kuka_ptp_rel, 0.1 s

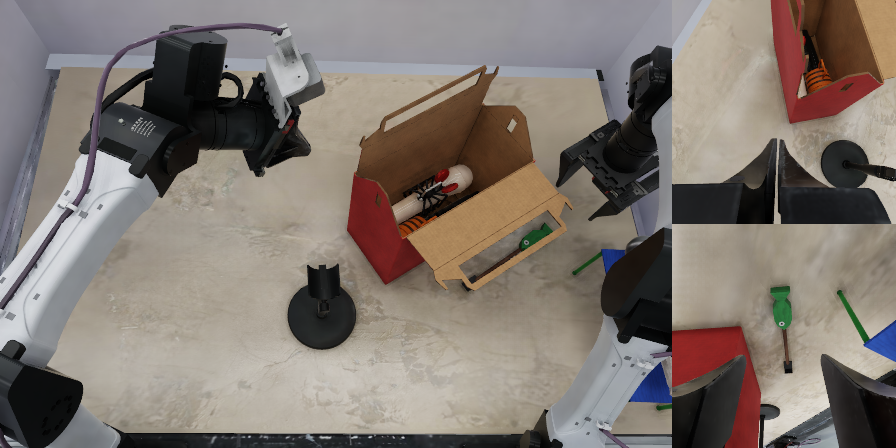R joints -17 125 124 -87 5 43, 396 -405 138, 2 -11 -99, -86 -51 4, 70. L joints -24 100 101 -38 38 24, 390 36 280, 32 -82 -48, -93 -37 1, 0. Camera 13 10 862, 41 -3 -91, 0 -100 3

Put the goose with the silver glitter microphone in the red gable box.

R: PTP_REL {A1 0.18, A2 -3.33, A3 -1.31, A4 0.14, A5 2.86, A6 1.37}
R: GRIP(70.0)
